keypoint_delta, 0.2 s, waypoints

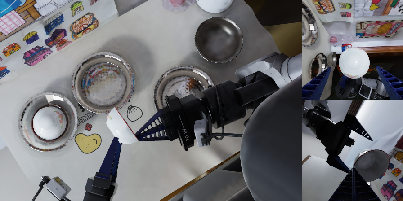R -29 838 51, -91 -8 -42, -32 -50 81, 3. L -71 818 39, 23 0 97, 1 -100 0, 103. Camera 1016, 0 99 15, 100 0 0

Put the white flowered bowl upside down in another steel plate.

R500500500499498504501502496 L512500514497494501499503502
